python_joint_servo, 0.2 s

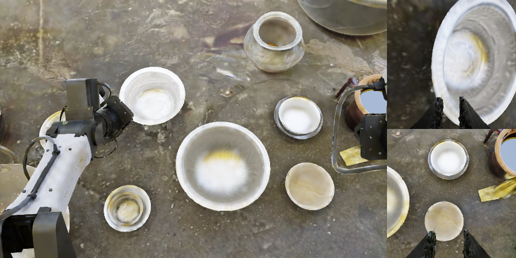R joints -14 77 99 -84 -7 -12, 273 -274 307, 49 0 -87, -1 -100 -1, 26. L joints 0 99 65 -20 17 -43, 438 180 96, 56 -30 -77, 42 -70 57, 16. Camera 57 34 825, 42 -2 -91, -5 -100 0
right.servo_j([-0.249, 1.336, 1.734, -1.470, -0.117, -0.210])
right.gripper.move(0.026)
left.servo_j([0.006, 1.732, 1.138, -0.343, 0.299, -0.747])
left.gripper.move(0.016)

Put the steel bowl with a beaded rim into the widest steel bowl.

left.servo_j([0.009, 1.733, 1.146, -0.333, 0.321, -0.749])
